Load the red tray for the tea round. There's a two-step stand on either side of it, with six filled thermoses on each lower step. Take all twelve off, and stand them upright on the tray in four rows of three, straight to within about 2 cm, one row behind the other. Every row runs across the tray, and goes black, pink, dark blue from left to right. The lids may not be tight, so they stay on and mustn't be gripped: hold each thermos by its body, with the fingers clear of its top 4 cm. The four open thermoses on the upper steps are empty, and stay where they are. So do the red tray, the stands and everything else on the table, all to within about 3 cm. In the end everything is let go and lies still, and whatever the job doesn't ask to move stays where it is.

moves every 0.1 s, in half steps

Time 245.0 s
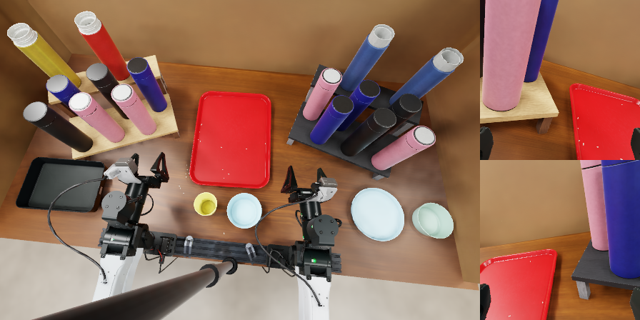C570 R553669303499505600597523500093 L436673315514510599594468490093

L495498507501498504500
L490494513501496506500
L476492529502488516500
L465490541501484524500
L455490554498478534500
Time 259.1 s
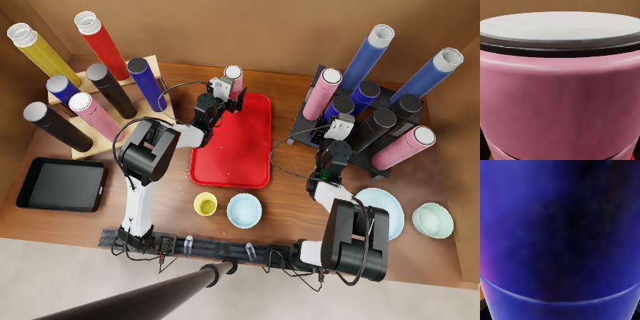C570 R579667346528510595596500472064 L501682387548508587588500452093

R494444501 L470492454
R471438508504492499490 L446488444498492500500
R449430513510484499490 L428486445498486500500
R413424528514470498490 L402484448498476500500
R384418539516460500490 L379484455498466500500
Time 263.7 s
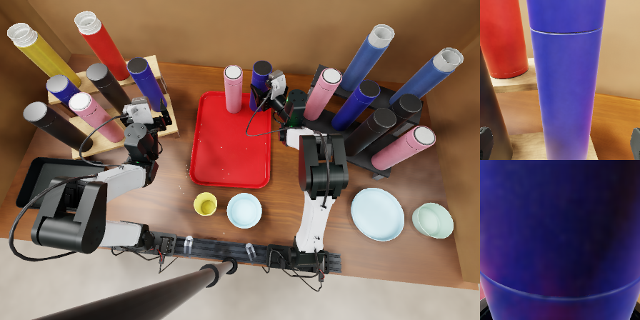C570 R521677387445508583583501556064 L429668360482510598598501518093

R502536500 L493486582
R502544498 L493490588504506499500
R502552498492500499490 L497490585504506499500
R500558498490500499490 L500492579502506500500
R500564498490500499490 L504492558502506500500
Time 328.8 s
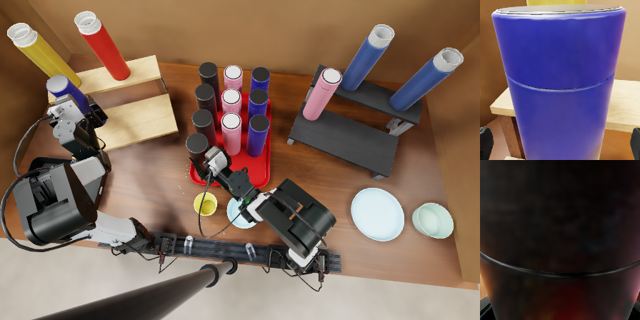C570 R471678319428504570570500572064 L373666358453507588588501547093

R504550497491500493490 L478510547
R504550497491500493490 L484512532
R504546497491500493490 L494516515
R506544497491500493490 L497518508494500497500
R506542497493500493490 L501520504494500497500
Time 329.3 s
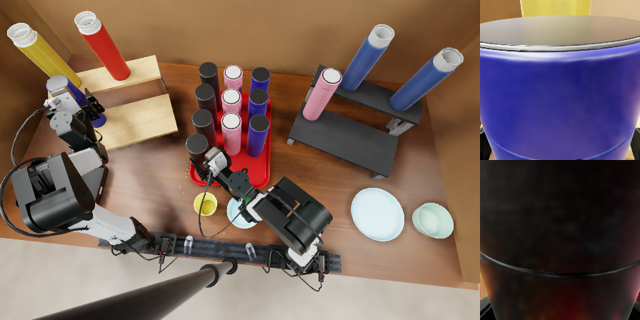C570 R471679319428504570570500572064 L371665363453506588588501547093

R506542497491500493490 L501518504
R506542497491500493490 L500516502
R506536497493500493490 L501516504
R506526497495500495490 L501514504
R506516497 L500510502
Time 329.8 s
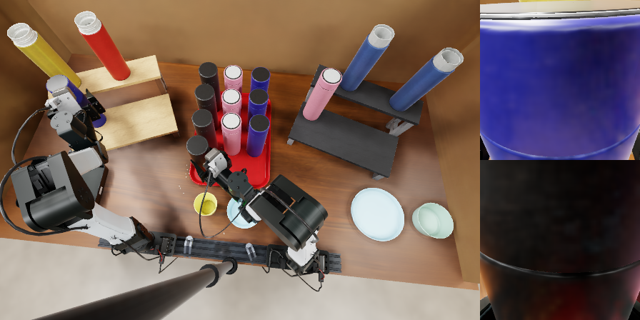C570 R471683319429508570570500572064 L370667363453508588588501547093

R504510497 L502504500
R502506498 L502502500
R502504498
hold
hold
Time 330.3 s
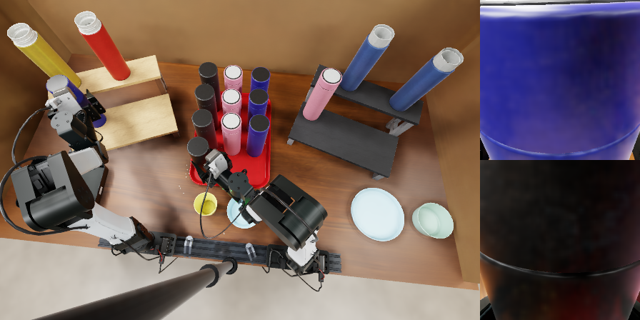C570 R471684319429509569570500572064 L370667363453509588588501547093

hold
hold
R500498500500500500529 L502500500500502500460
R500498500500500500529 L502500500500502500460
R500500500500500500524 L500500500500500500460
L500500500500500500460
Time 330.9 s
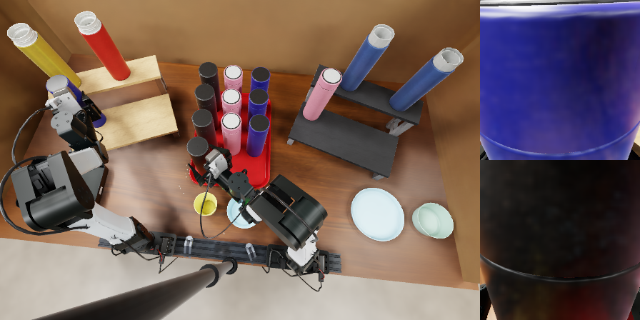C570 R471683319428508569570500572092 L370667363454509588588501547064

L500500500500500500460
L500502500500500500460
hold
R504500497 L500490500
R507500493 L500480500
R516496484 L504462497
R525492475498500498500 L507444495
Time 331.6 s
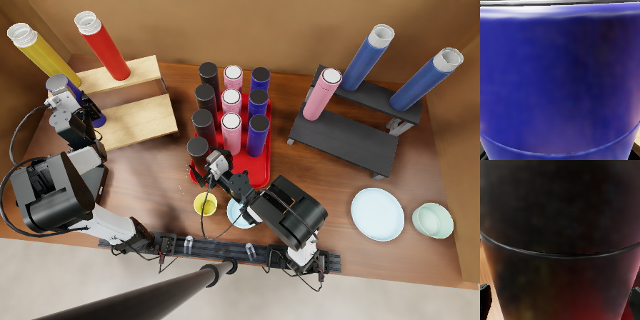C570 R473684317428510569569500572092 L370667363454512588589501546064

R538480469498502498500 L530438480504504501490
R546474468 L546430470509508505490
R561474474498508500500 L578424447513512506490
R574478482498512498500 L606422434515516506490
R588478493498518500500 L627426421515520506490
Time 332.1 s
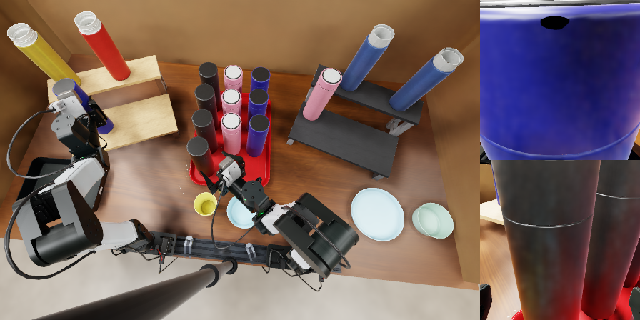C570 R484681311431512572572500569092 L383662354460515590591501540064

R597476499500522502500 L632432414515520504490
R604480509500526502500 L631440410513520504490
R606484512502526502500 L629446408512518502490
R607486518504526503500 L625450407514518502490
R605490519503526504500 L621454406514516502490
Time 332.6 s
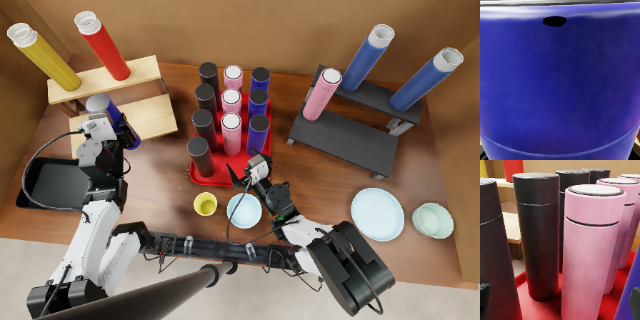C570 R506676315447510584584500554092 L414656337479515597598502521064

R602494523502524502500 L611460407514512500490
R598490525504524503500 L601462408514510498490
R596494528502522502500 L580468415514504498490
R594494528502522502500 L562472421512500496490
R593490530502522502500 L549476427509496495490
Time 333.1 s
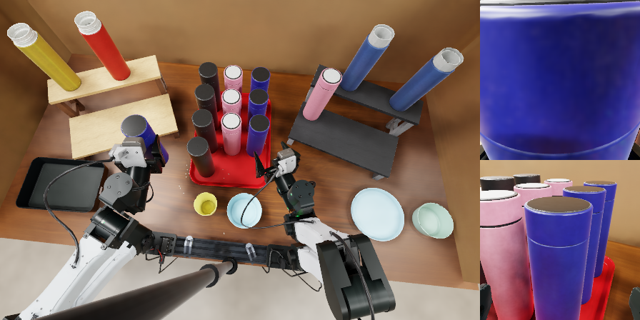C570 R529674322465507594594500535092 L441652319500512599600504499064

R589486535502522502500 L542480432507496495490
R589482545502522502500 L540470432511496492490
R588478555502524502500 L538466433511498491490
R587480561500528500500 L549464431509502489490
R587482563498530500500 L564462431506506487490
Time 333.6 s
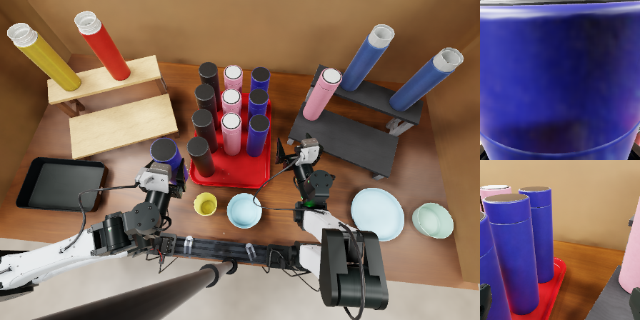C570 R547671331483507598599500517092 L460652303518511598598507482064

R587480565500532500500 L582460445506510485490
R589480565500534500500 L592464460506512481490
R584484558498534500500 L600470491504516483490
R579484552498534500500 L608478512501524490490
R570484545500530500500 L611488534502532498490
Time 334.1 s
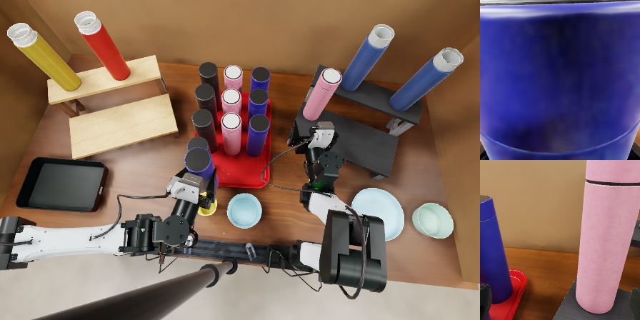C570 R561668342500508600600500500092 L483651299532509595595500468064

R564488540500528500500 L613494548502538500490
R553492531498524500500 L613508550502544502490
R546494524498520502500 L615512547504548499490
R537494517500516502500 L612526540504552497490
R528496512500514502500 L612538536503556496490
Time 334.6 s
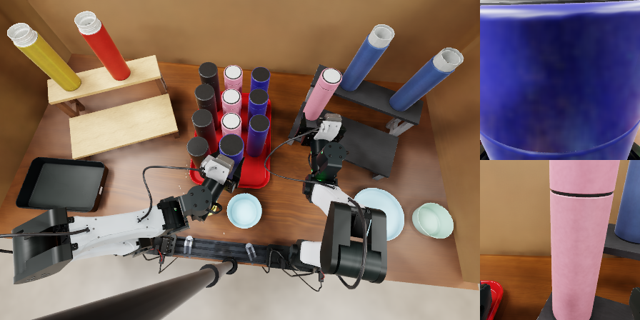C570 R568667347509508599600500491092 L502662312550511586586501450064

R521498509500510502500 L604550525503560496490
R519498508500508502500 L599560515503562496490
R517498508500508502500 L587552501505556495490
R515498508500508502500 L576544494505550495490
R513498506500506502500 L557514490507538493490
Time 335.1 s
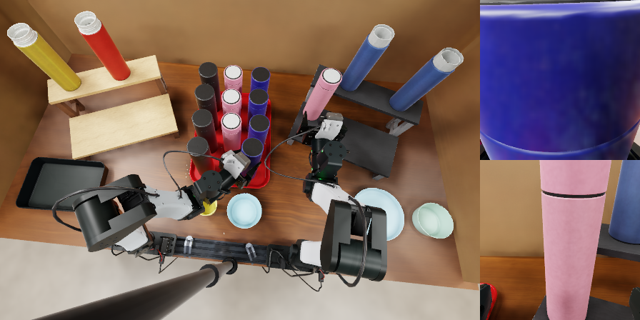C570 R569667348512508599599499488092 L516681316573515567568499426064

R508500503 L544490494509528491490
R506500501 L530470496509518491490
L520462501511512491490
L513458504511506491490
L511460507511504491490
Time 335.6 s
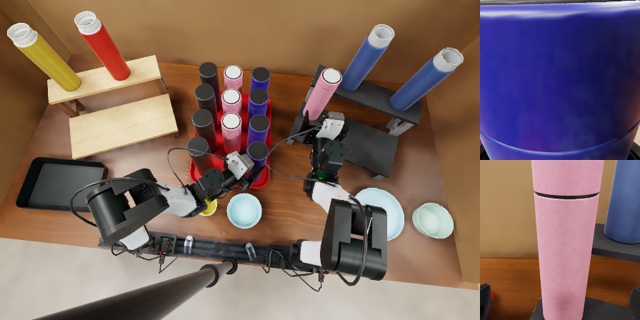C570 R570667348514509599599500486092 L519683314579515560561498420064

L509462507509502491490
L509462509509502491490
L507466507509502493490
L504474503505500495490
L502484502
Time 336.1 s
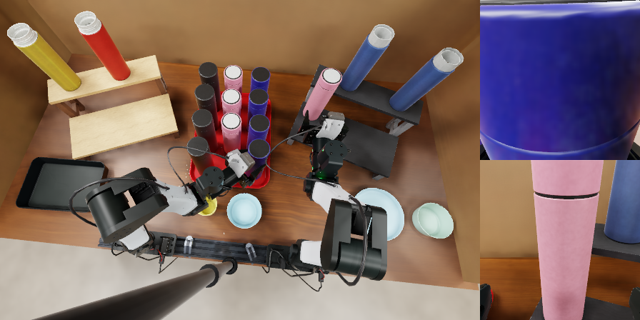C570 R570667348514509599599500486092 L521680315580511559560499420064

L500486500
L500488500
L500488500
L500490500
L500494500
